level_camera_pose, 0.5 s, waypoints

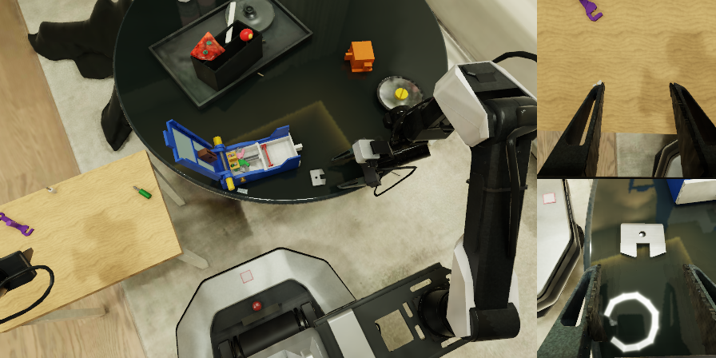R 167 716 275, -85 51 -14, -17 -1 99, 57. L -449 589 61, -25 81 52, 90 -1 44, 48. Camera 742, 0 94 34, 100 0 0
R542679319415551486483499599057 L388647265475581552590499544048

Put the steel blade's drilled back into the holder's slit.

R535683319415551486484500599058 L388647265475581552590499544049
